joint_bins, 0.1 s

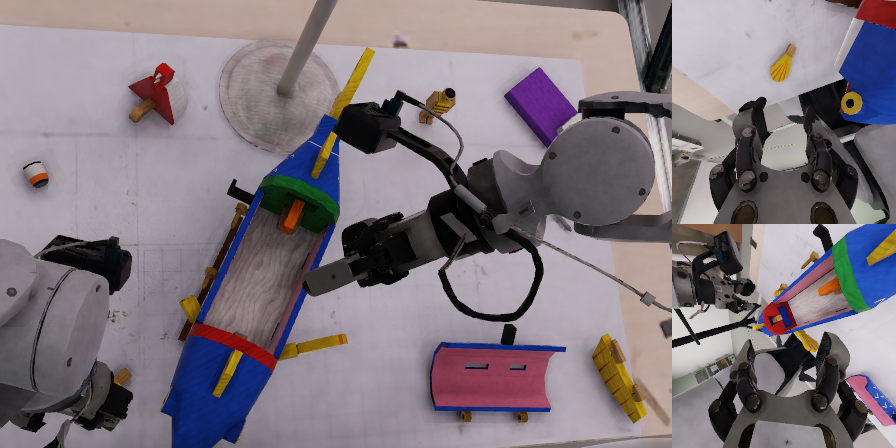R joints 1 -55 -36 -99 40 -3 24, 287 9 193, -16 70 -70, 39 -60 -70, 89. L joints 76 -38 -41 -111 31 24 -72, 188 220 101, -17 -14 -98, -29 -94 18, 48. Camera 147 199 852, 26 -28 -92, -8 -96 27

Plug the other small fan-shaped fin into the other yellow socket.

128 128 128 128 128 128 128 190 128 125 133 129 137 133 130 103
